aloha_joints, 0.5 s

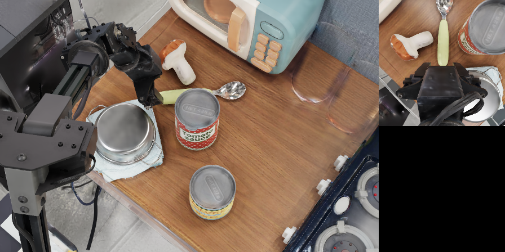R joints 33 24 11 -25 51 88, 335 154 46, 26 -22 -94, -66 -75 -1, 37. Camera 39 -178 852, 32 28 -91, 65 -76 0
[0.571, 0.410, 0.194, -0.429, 0.889, 1.537, 0.73]

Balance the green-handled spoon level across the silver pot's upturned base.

[0.525, 0.483, 0.195, -0.450, 0.821, 1.560, 0.11]
